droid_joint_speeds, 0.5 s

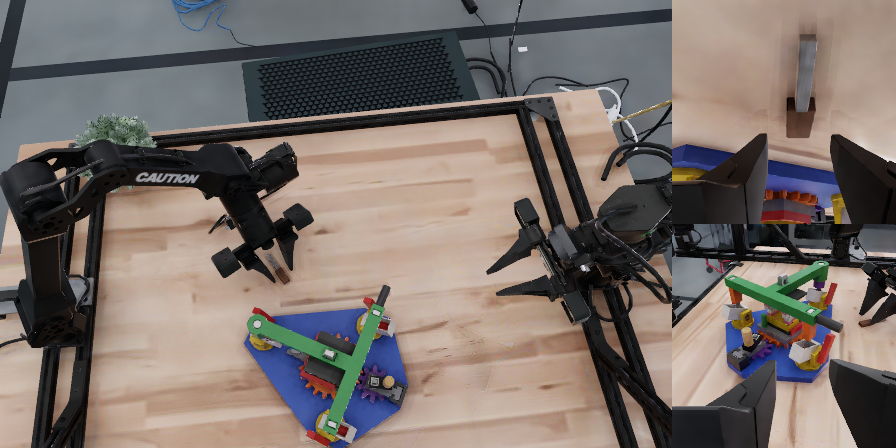R joints 13 12 17 -24 0 0, -45 -235 186, -19 92 -33, 98 20 0, 29. L joints 27 115 70 -41 38 -94, 61 88 27, -53 -29 -80, 49 -87 -1, 31. Camera -247 8 884, 41 -3 -91, -10 -99 -2

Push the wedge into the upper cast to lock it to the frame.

[0.00, 0.00, 0.00, 0.00, 0.00, 0.00, 0.64, -0.04, 0.03, -0.03, 0.09, 0.00, -0.05, 0.61]
